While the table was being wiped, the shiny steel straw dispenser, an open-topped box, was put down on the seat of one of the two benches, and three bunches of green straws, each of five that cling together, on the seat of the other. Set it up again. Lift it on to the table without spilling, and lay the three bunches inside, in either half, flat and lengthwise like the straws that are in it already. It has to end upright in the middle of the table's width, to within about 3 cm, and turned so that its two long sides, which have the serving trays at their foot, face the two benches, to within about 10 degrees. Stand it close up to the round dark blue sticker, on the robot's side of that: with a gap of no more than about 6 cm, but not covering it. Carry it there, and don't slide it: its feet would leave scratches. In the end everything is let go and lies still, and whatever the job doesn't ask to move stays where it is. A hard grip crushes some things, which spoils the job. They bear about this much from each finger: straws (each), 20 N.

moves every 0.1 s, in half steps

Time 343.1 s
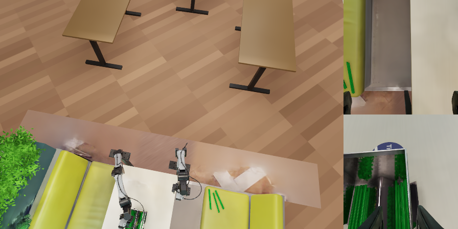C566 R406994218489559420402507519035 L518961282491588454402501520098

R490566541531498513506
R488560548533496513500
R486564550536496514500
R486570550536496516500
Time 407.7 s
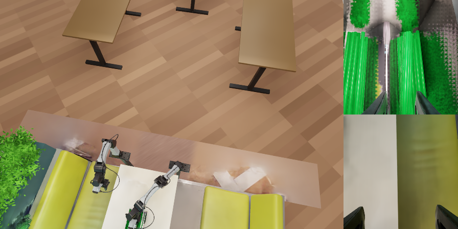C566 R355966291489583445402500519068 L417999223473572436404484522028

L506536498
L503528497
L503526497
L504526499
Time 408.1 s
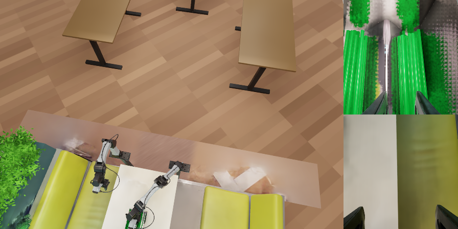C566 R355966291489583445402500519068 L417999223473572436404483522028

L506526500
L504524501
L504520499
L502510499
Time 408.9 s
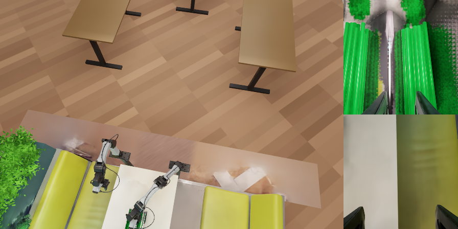C566 R355966291489583445402500519068 L417999223475574437403485521028

L500494500
L500494500
L500494500
L500494500
L500494500
L500494500
L500494500
L500494500
L500494500
L500494500
L500494500
L500494500
L500494500
L500494500
L500496500
L500496500
L500474500
L500452500498500501500
L500416506495500504500
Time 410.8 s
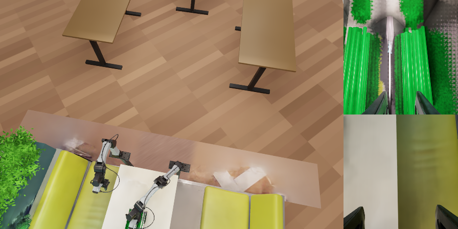C566 R355966291489583445402500519068 L417999223474573436403484521028

L502398512494500502500
L510396539
L511380557496500499500
L519386576
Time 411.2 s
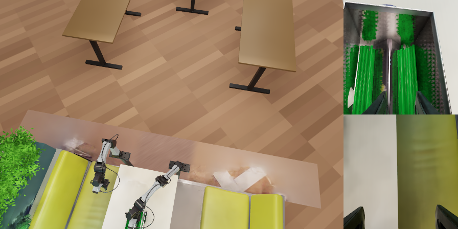C566 R355966291489583445402500519068 L419994226474570434404484520028

L522380585499500496500
L557398583498500494506
L598426579503498489506
L634456574506498486510
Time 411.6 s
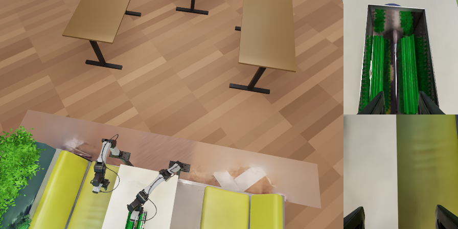C566 R355966291489583445402500519068 L428979240476572435403487521035

L644456554500498487507
L648466546500502487510
L642470546500504487507
L632474549502508487510
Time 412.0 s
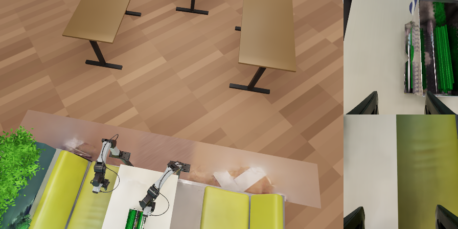C566 R355966291489583445402500519068 L455973248484575435402494516048

L630476554503510489507
L617484554507512487508
L606492553509512487505
L574500542509512489505
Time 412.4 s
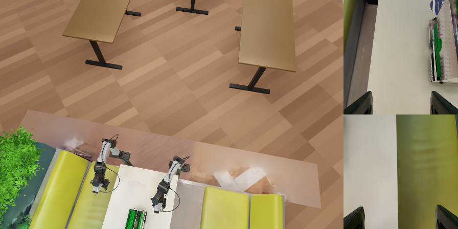C566 R355966291489583445402500519068 L476967254488575434401498515057

L549510537510514491500
L520516525510514493500
L503518518509512495500
L493516513508510498500
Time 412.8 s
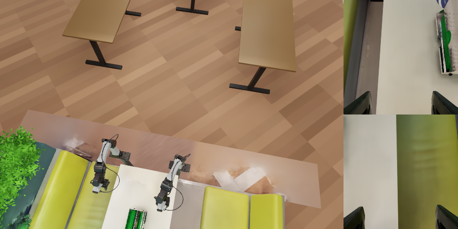C566 R355966291489583445402500519068 L482967257489576436402501518059

L493514511506508500500
L493512511506506500500
L492512509504506501500
L494510508504504499500
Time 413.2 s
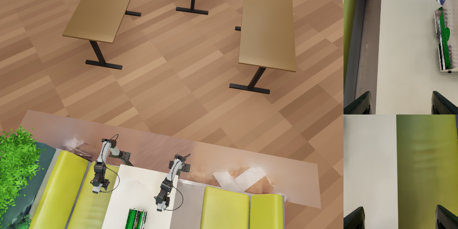C566 R355966291489583445402500519068 L481968257488577438402501520059

L495508506
L497500503
hold
hold
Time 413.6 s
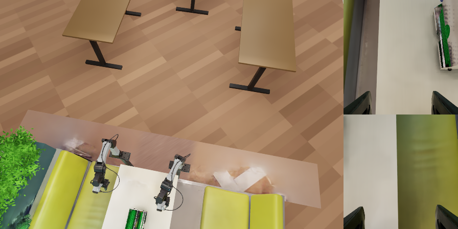C566 R355966291489583445402500519068 L481969258488578439402501521059

hold
hold
hold
hold
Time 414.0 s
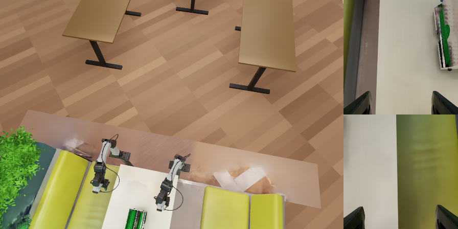C566 R356966291489583445402500519068 L481969258488578439402501521059

hold
hold
hold
hold
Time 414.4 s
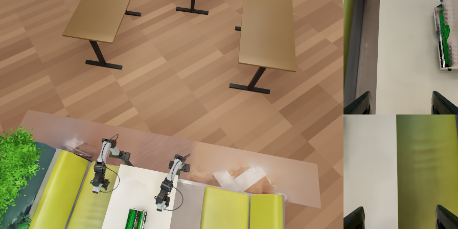C566 R356966291489583445402500519068 L481969258488578438402501521059

hold
hold
hold
hold
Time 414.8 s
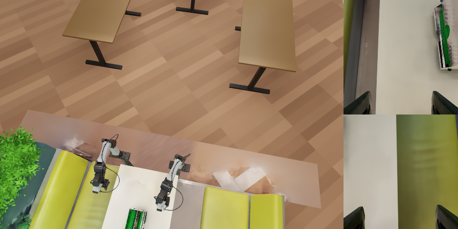C566 R356966291489583445402500519068 L481969258488578438402501521059

done
